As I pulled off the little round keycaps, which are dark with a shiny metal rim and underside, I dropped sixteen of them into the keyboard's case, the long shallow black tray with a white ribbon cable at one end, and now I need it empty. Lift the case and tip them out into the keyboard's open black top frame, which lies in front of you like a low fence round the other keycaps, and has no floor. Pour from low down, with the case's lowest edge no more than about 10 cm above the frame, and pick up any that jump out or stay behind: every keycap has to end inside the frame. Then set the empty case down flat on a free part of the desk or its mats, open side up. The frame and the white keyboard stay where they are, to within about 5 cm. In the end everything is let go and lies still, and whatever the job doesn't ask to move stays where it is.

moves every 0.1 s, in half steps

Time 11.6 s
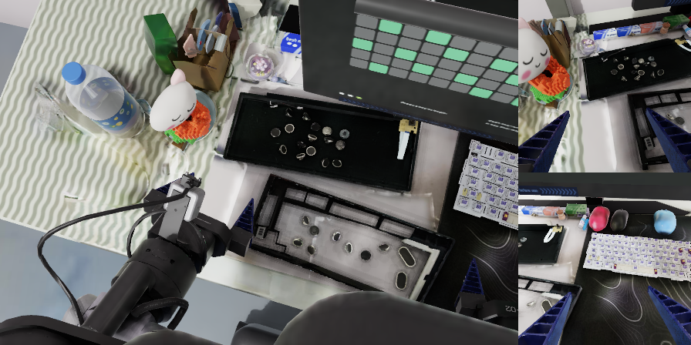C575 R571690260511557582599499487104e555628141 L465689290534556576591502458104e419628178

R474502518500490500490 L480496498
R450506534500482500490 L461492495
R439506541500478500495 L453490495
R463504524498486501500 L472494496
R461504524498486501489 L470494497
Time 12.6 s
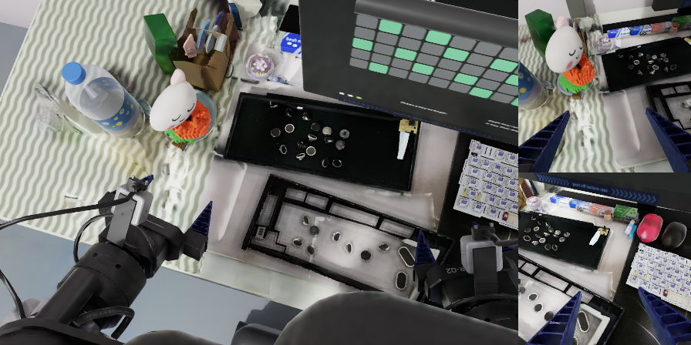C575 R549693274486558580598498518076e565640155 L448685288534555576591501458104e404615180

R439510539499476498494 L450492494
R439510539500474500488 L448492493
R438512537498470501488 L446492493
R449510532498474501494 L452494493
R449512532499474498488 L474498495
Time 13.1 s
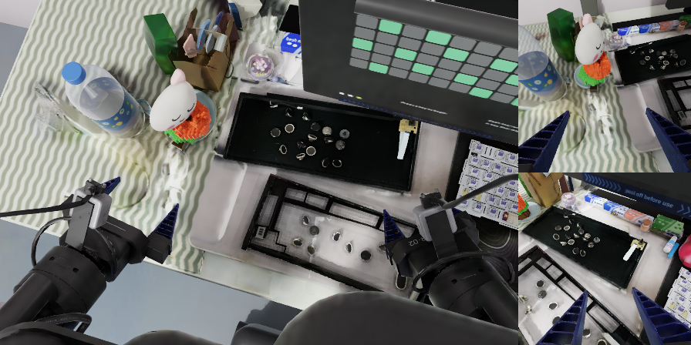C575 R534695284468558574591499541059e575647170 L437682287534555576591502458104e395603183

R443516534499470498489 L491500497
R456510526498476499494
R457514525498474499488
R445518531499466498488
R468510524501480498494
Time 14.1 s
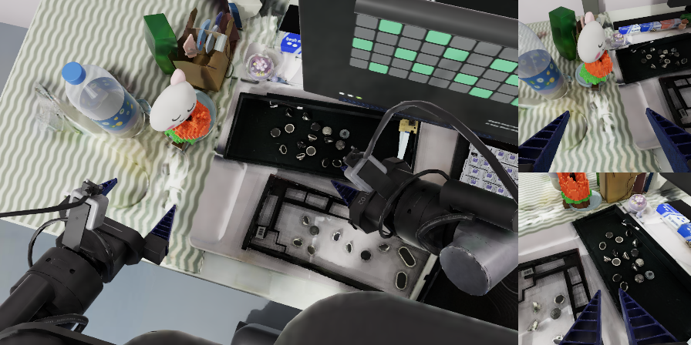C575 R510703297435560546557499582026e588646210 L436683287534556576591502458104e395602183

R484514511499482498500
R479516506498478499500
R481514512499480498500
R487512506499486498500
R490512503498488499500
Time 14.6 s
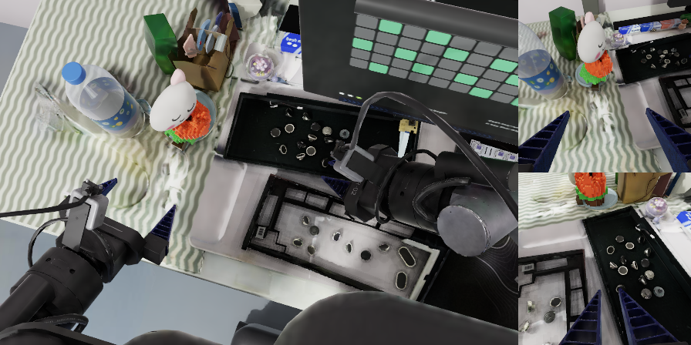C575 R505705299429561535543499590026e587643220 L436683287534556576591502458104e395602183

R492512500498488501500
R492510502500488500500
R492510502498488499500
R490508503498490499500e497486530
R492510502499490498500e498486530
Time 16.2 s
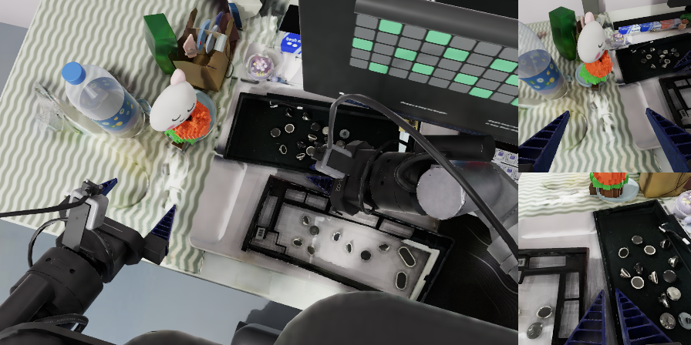C575 R498715300425562524531500595017e579643230 L436683287534556576591502458104e395602183

R499506502500500500482e502494508
R500502500500500500482e506494507
R504502501
R504502501
R504502501
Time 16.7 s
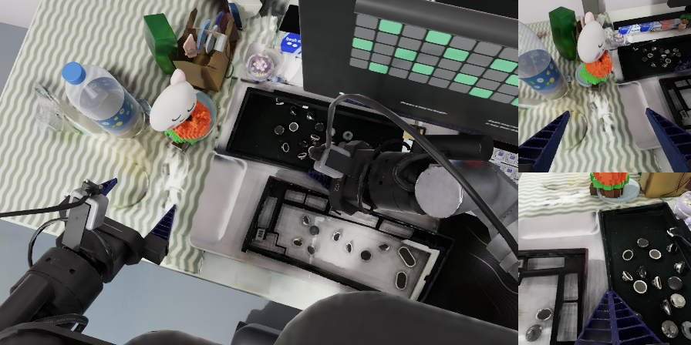C575 R498715301425561524531500595002e579642230 L436683287534556576591502458104e395602183

R504502501
R501480498498500501498
R500458492497500503498
R489432483495500510498
R480418477491502517498
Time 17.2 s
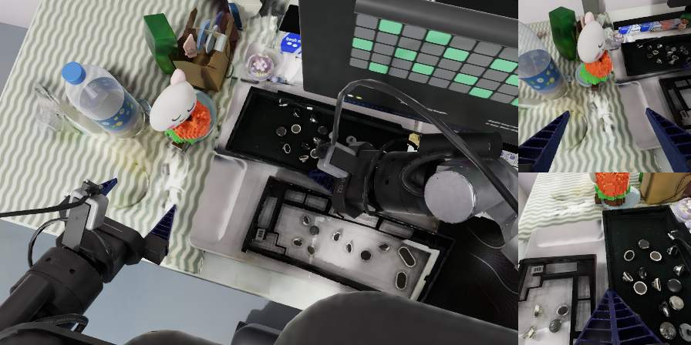C575 R498706297423560521532507595002e584640229 L436683287534556576591502458104e395602183

R486444488495500512498
R494480502
R497492505
R497492505
R495492506
R495490506
R497490505
R497492505
R497492505
R495492506
R495492506
R497492505
R495492506
R496468480493500512498
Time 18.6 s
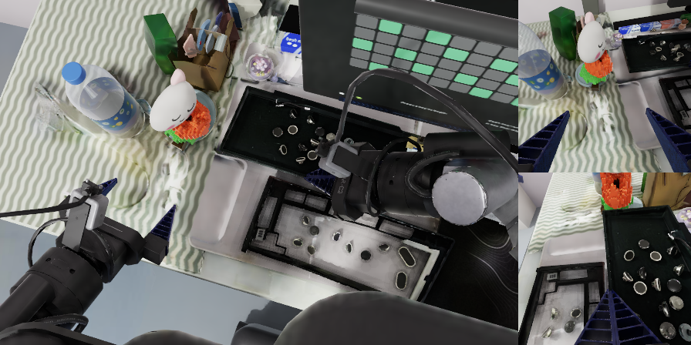C575 R497701295420557519531511594002e586639228 L436683287534556576591502458104e395602183

R496446457484500522498
R498450446485500519498
R497460442490500516498
R497470447493498512498
R497472447495498510498
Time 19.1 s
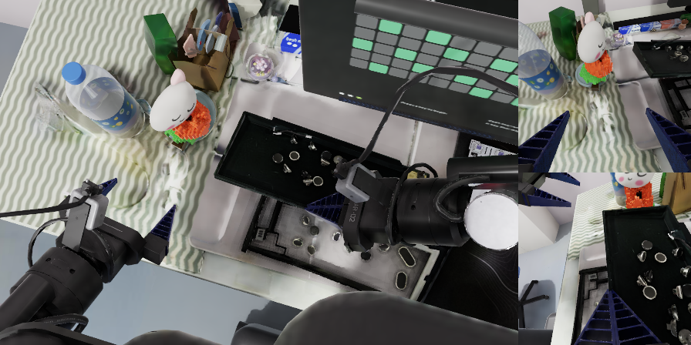C575 R497693280413548512528527592002e593639218 L436683287534556576591502458104e395602183

R497472442495500510498
R497476447495500510498e510508451
R495476447495500510498e508508450
R497474440493500511498
R496476445494500508498
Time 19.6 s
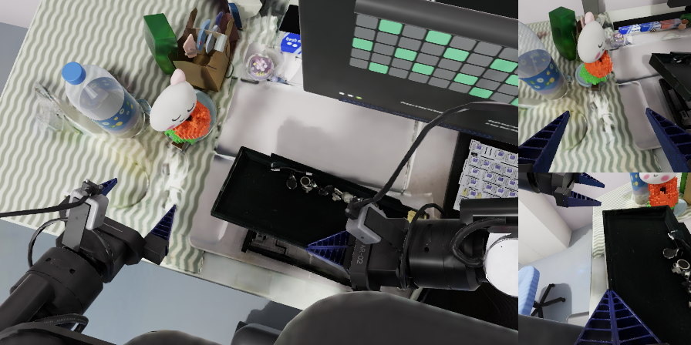C575 R497688264410542509525535590002e597640207 L436683287534556576591502458104e395602183

R498476446492500507498
R499474440488498510498
R498482457492498507498
R498482465487498504498
R499478456478496504498e502498485
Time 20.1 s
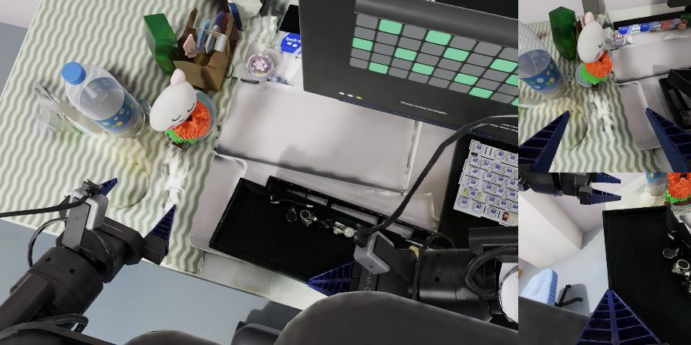C575 R497684250408539502522547585002e600638201 L436683287534556576591502458104e395602183

R499482456471494502498e499500498
R498484471467496502498
R498486486466496500498
R497490490466496500498
R497488503467498502498
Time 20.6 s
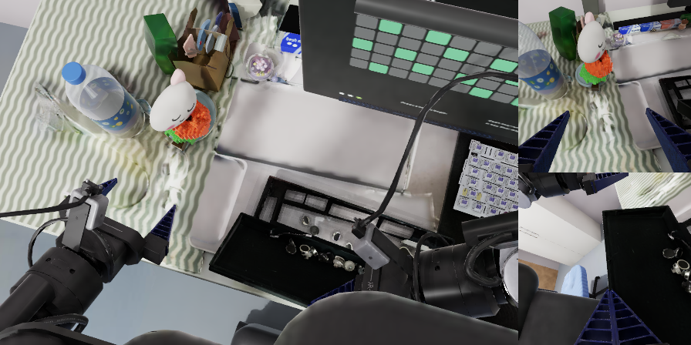C575 R498682244408537487519572566002e599638205 L436683287534556576591502458104e395602183

R499490511465498502498
R499490519464498505498
R501488525464500507498
R505488532465500508498
R508486535466500510498
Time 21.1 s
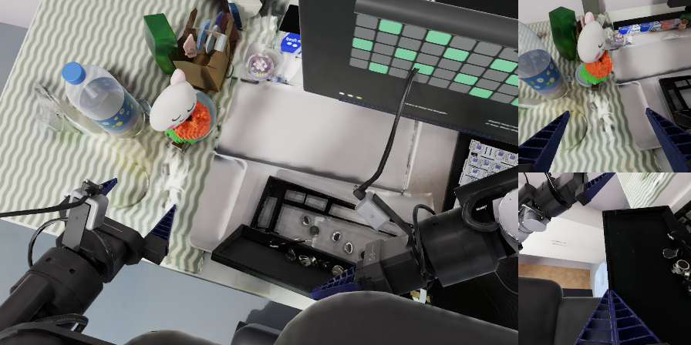C575 R499679249407525475514591538002e594639217 L436683287534556576591502458104e395602183

R509486537468500512498
R511486536470500513498
R510486539470506513498
R510488541470510511498
R510492541472514512498
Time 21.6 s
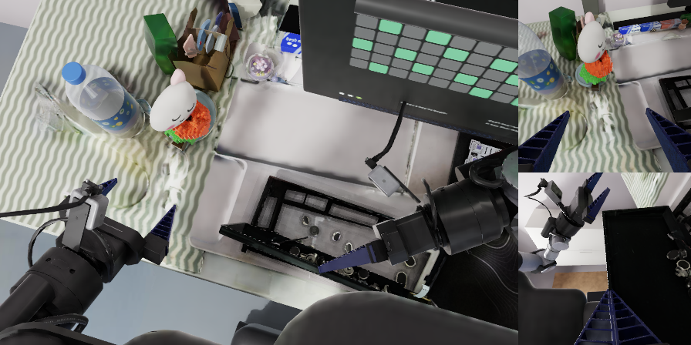C575 R502677258404507474505599510002e586641226 L436683287534556576591502458104e395602183

R511492543475518514498
R514494540475518514498
R515492537475518514498
R517494535477516515498
R519494534478514517498
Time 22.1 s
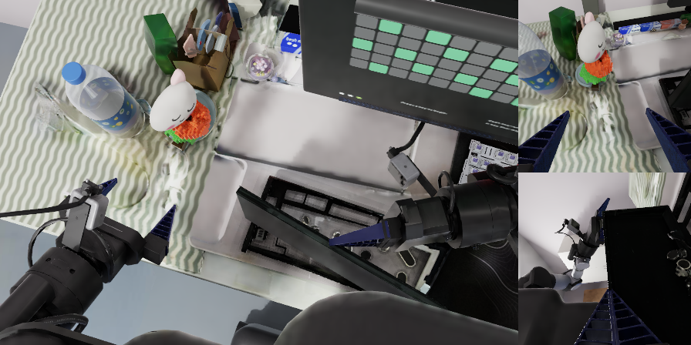C575 R506677267401491489493599487002e579643229 L436683287534556576591502458104e395602183

R522498537478516517498
R525498541478522517498
R523498543473524514498
R521496542472522511498
R518494540472520511498
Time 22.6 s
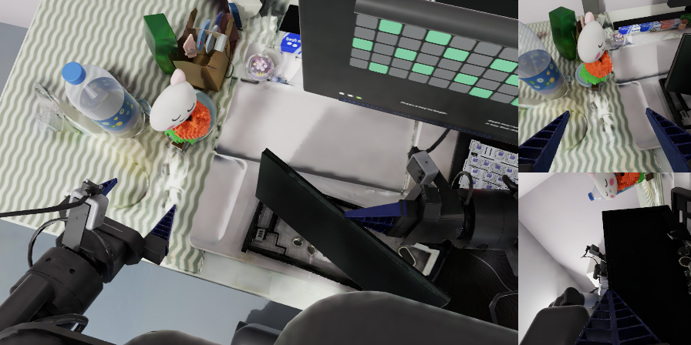C575 R512677277403480512477592467002e571643234 L436683287534556576591502458104e395602183

R519494534474518512498
R510494520486510508498
R508490514488504508498
R508486519486504508498
R508486519488504508498
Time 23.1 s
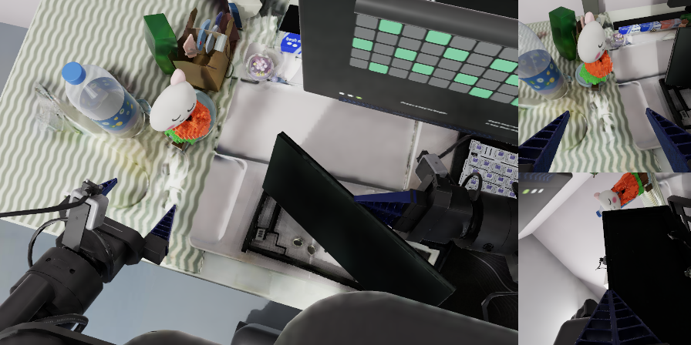C575 R515676282405478523469583454002e570643235 L436683287534556576591502458104e395602183

R504490513492502507498
R503490511493502506498
R503488511494502508498
R504488513492502509498
R503490511492500507498
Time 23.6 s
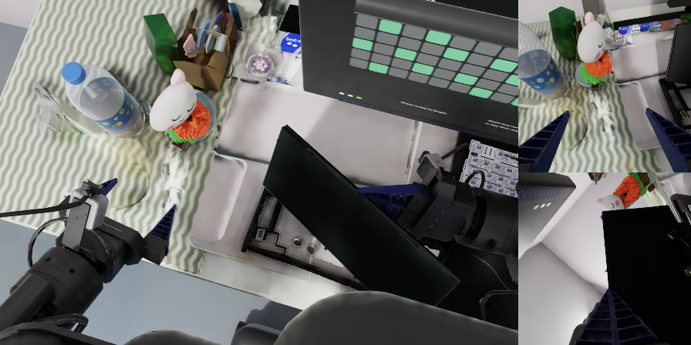C575 R516675285407476526465578448002e569643235 L436683287534556576591502458104e395602183

R503494510493500506498
R505494509495502506498
R504494507
R502494506
R501494504
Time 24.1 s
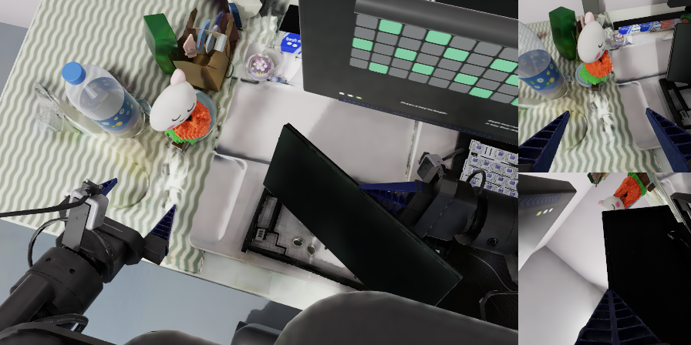C575 R516675286407476528464576445002e569643235 L436683287534556576591502458104e395602183

R501494504
R499494504
R499494504
R501494504
R501494504
R501494504
R501494504
R501494504
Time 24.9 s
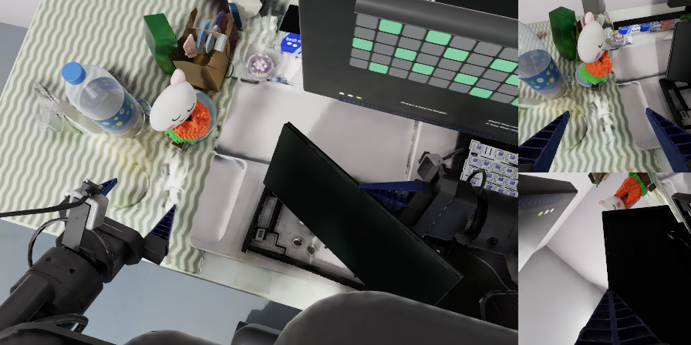C575 R516675286407476528464575445002e570643234 L436683287534556576591502458104e395602183

hold
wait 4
R490496488514498492498
R482494476527494486498
R477492465530492483498e560514428
R474486462532490482498
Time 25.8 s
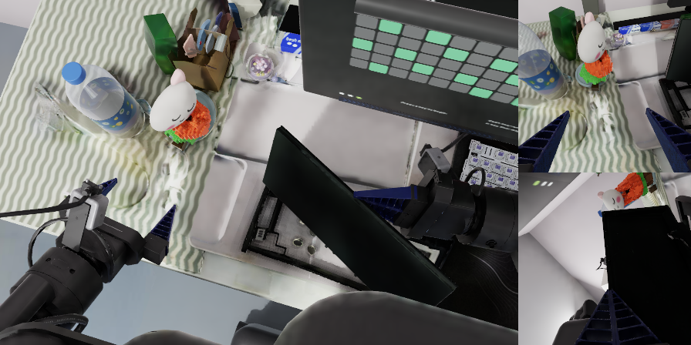C575 R513673282404481521474588460002e579645225 L436683287534556576591502458104e395602183

R474490468532490480498
R475494472530492481498
R477496478530492483498
R478500482530490483498
R480504487530490481498
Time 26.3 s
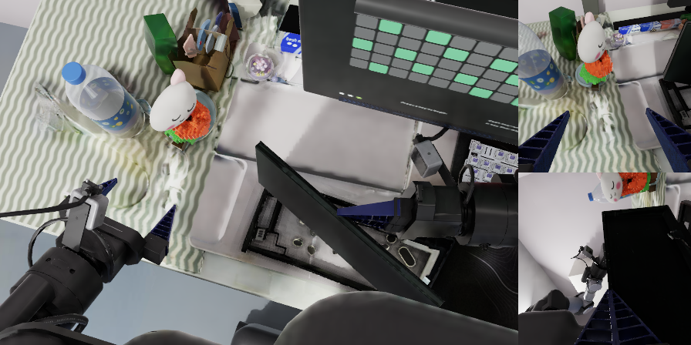C575 R508672276401494509493599485002e586644220 L436683287534556576591502458104e395602183

R481504491530490481498
R482504497530490481498
R483504499530490481498
R485506500530490481498
R485508500530490481498
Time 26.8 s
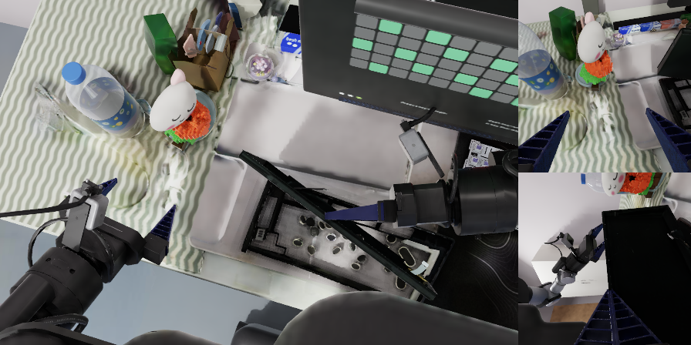C575 R504673275401511500511599513002e590641222 L436682287534556576591502458104e395602183

R485510498530490481498e504496501
R486512496530490481498e504498499
R487506504530492483498
R489512505532492482498
R491516505532490482498
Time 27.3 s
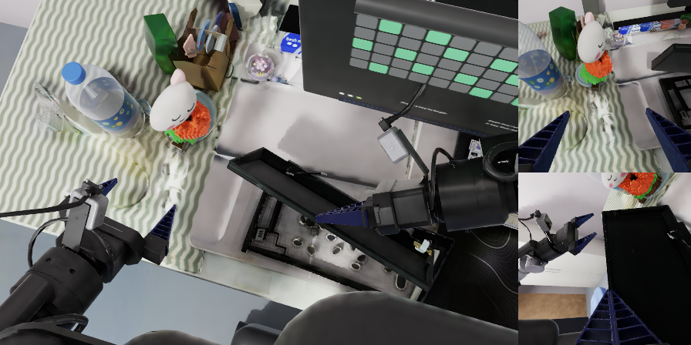C575 R501677275404529496525588541002e591639223 L436682287534556576591502458104e395602183

R493518506530490483498
R497520511530490483498
R500524513530490483498
R501526518533492484498
R504526520533492484498
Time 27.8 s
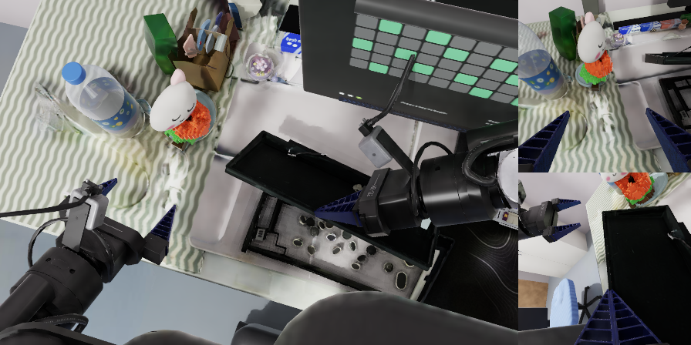C575 R501684278411545499533567566002e592637225 L436682287534556576591502458104e395602183

R505528524533492484498
R506530527533492486498
R509534531533492486498
R508538535533492486498
R509538537530496487498
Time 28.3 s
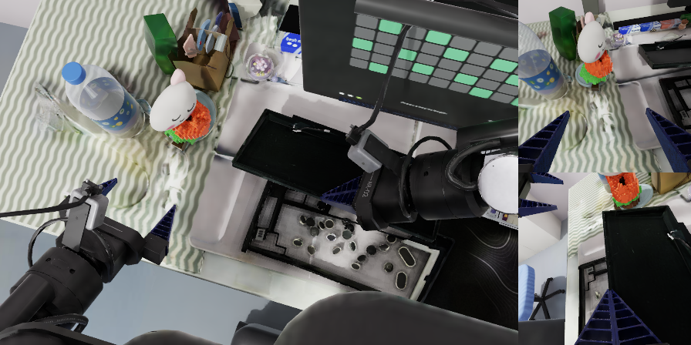C575 R503692286418556507534539585002e592637226 L436682287534556576591502458104e395602183

R510536533526498490498
R508530527521498494498e488514493
R506526521515498493498e488514493
R506518521513500496498
R506514519511500497498
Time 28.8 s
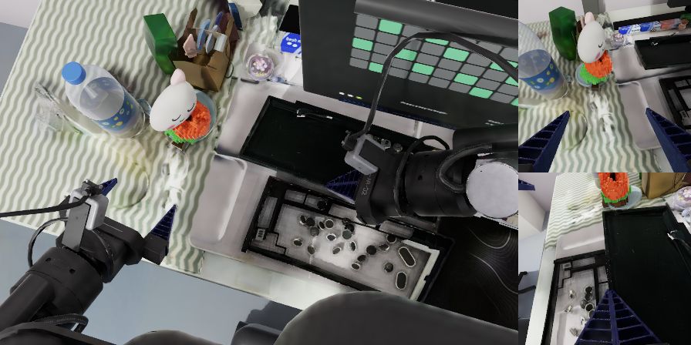C575 R505699291421560514534523591002e589639225 L436682287534556576591502458104e395602183

R505512515510502497498
R502510514510500497498
R501510510508500498498
R501510510508500498498
R501510510508500498498
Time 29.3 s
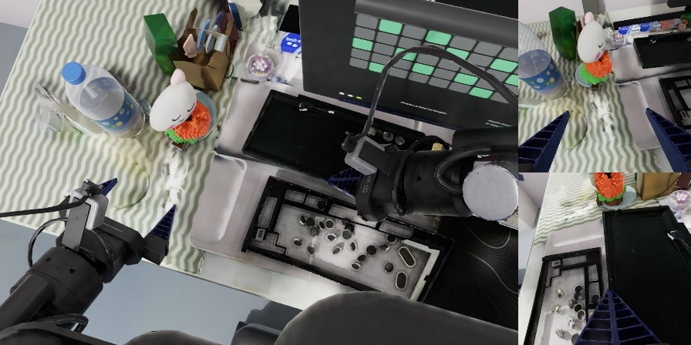C575 R506701294422560518534516593002e589640225 L436682287534556576591502458104e395602183

R501510510506500498498
R502506508
R501502504
R499500504
R499500504
R499500504
R499500504
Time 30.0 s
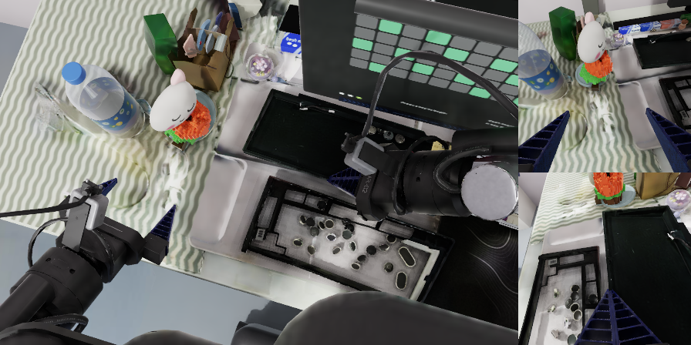C575 R506702295423560519534515593002e588640225 L436682287534556576591502458104e395602183

R499500504
hold
hold
hold
R518498476503498495498
R533494450503494491498
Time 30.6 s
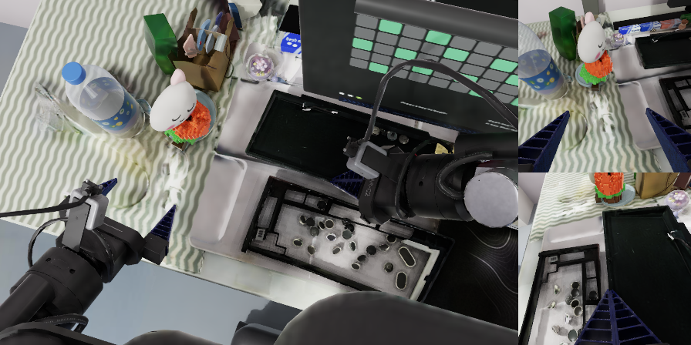C575 R509702292424562519534512593002e591639223 L436682287534556576591502458104e395602183

R534496446502494491498
R530494445503494491498
R536494439505492490498
R531494445503494491498
R533494448503494491498
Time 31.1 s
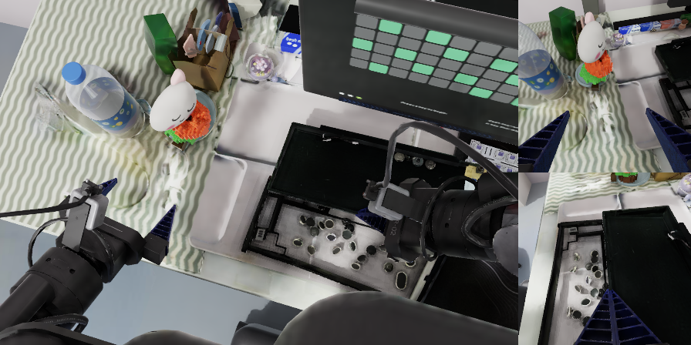C575 R518701278429568518529506595002e601634212 L436682287534556576591502458104e395602183

R535492442505492490498
R534496448503494491498
R533492450505494490498
R538488447507492488498
R533488450505494488498
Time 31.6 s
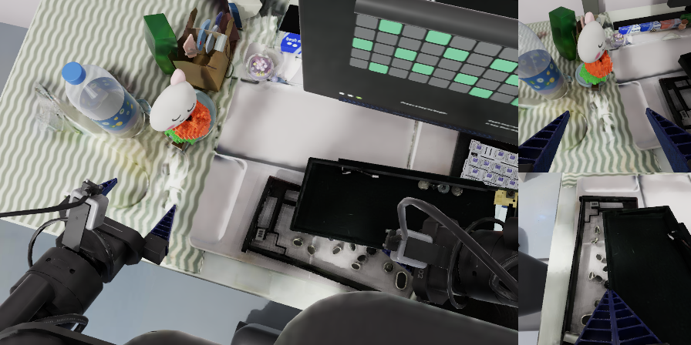C575 R528699264436575516523499597002e609627202 L436682287534556576591502458104e395602183

R530486455505494488498
R529486458507494488498
R525488465505494490498
R518490470504494493498
R514492483503498495498
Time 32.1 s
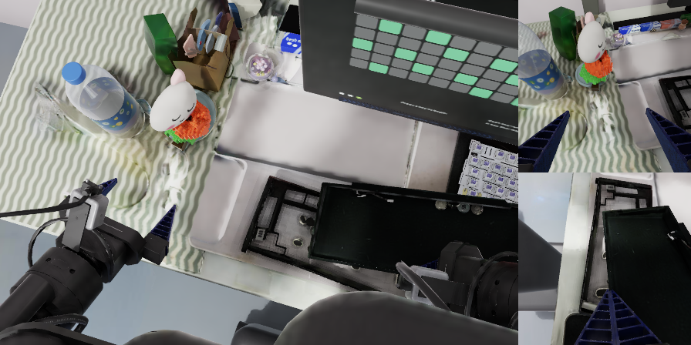C575 R534697255442580516518493598002e614620195 L436682287534556576591502458104e395602183

R511492486503498495498
R512492490504498493498
R511494488504498493498
R509496489504496493498
R509496489503498495498
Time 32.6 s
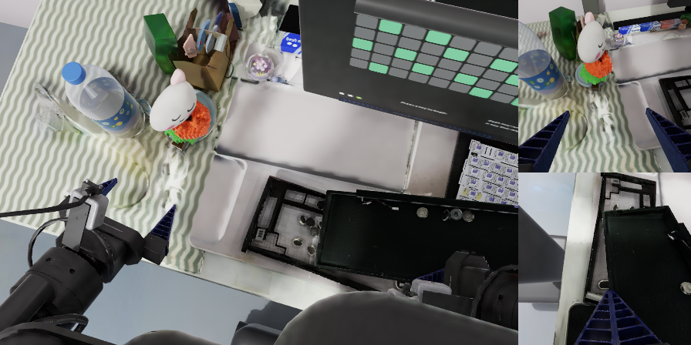C575 R537695252446582518515488598002e615617193 L436682287534556576591502458104e395602183

R507494489501498496498
R508496491503498495498
R508496493503498495498
R505498494
hold
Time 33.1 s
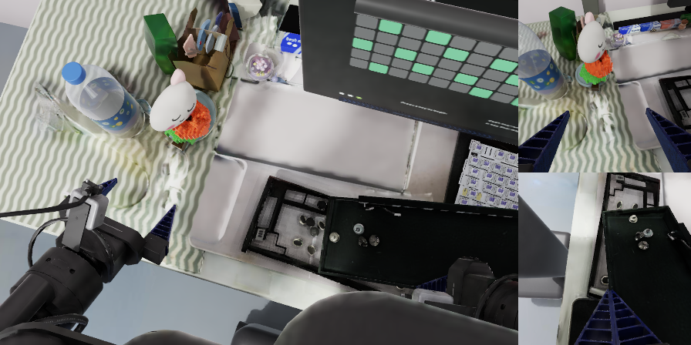C575 R538695250448584518513487598002e616615192 L436682287534556576591502458104e395602183

hold
hold
hold
hold
hold
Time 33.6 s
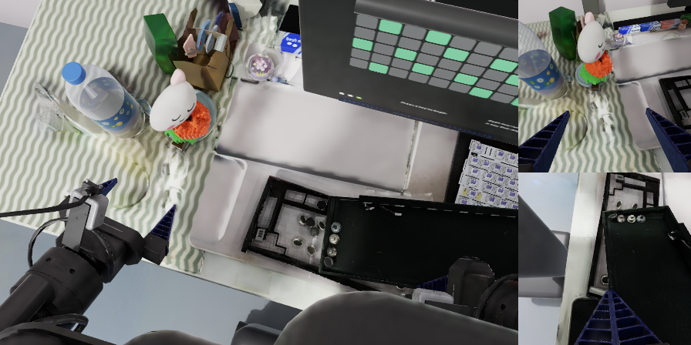C575 R538694250449584518513487598002e616616192 L436682287534556576591502458104e395602183

hold
R495500489486506502498
R487500477470512505498
R483482478466512506498
R483468478466512506498
R482460482468512505498
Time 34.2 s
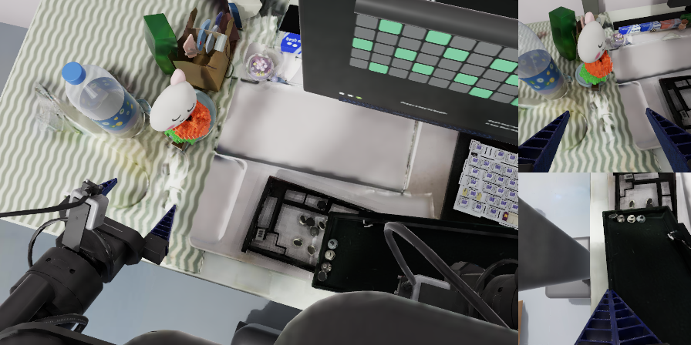C575 R534690243446584500523516596002e615617199 L436682287534556576591502458104e395602183

R482458482468512503498
R479458485469514501498
R478458488468516499498
R474460489468516499498
R472464492470518498498
